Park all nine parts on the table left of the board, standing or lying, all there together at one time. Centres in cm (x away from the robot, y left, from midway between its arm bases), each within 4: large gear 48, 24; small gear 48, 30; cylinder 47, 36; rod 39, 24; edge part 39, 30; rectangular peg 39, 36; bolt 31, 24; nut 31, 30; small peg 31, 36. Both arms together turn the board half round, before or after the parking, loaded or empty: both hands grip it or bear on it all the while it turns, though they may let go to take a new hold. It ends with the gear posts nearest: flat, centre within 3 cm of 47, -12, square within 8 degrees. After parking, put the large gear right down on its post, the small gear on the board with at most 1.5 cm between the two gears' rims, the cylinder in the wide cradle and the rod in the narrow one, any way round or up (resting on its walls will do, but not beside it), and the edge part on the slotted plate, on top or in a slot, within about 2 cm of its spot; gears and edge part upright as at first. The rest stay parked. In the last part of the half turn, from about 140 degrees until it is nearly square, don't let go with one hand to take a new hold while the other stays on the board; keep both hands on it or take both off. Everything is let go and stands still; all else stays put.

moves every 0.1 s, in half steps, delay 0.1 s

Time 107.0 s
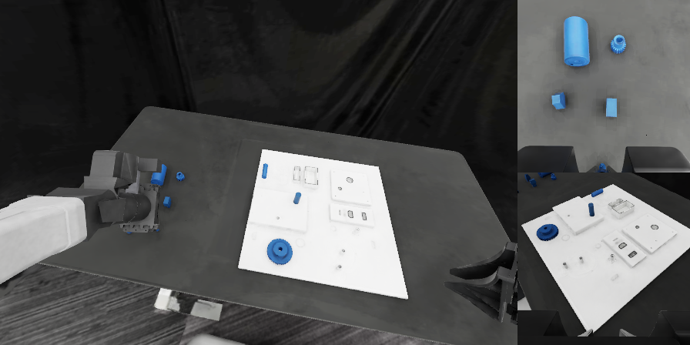C552 R594612276444559559573502568030 L441634309500587550600501499009

hold
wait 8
L500498500500500500516
L500498500500500500516
L500498500500500500515
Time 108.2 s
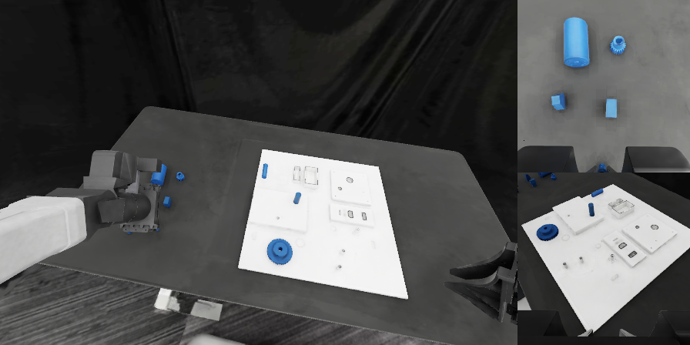C552 R594612276444559559573502568030 L441634309500587550600501499027

hold
hold
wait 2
L500486494
L501474490
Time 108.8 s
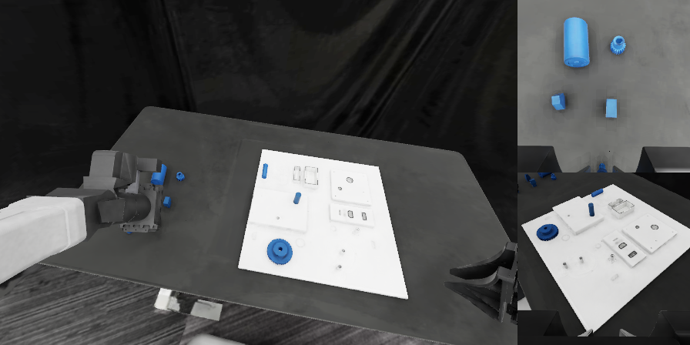C552 R594612276444559559573502568030 L441633309500586550600501499024

L501438473
L501410457
L517414457498504499500
L532432465498510499500
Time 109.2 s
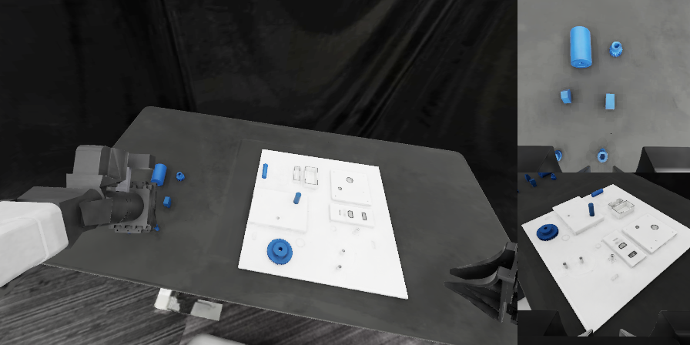C552 R594612276444559559573502568030 L442620305500584555600501499024

L581478465492526500500
L625510462487538501500
L662518466491550502540
L671520472496550501540
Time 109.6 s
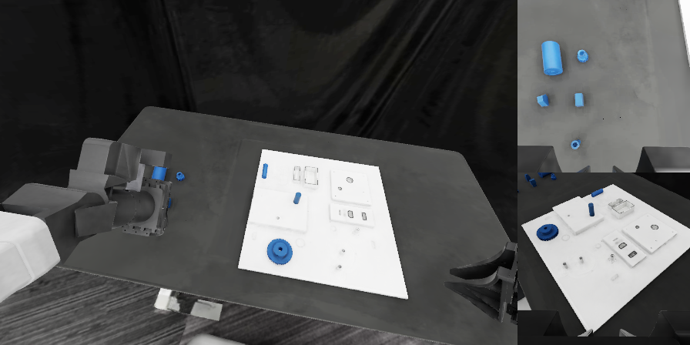C552 R594612276444559559573502568030 L459618301512584552597500477038

L671526476496548501536
L672524489499546502514
L679512503507546498500
L688504509512546495500
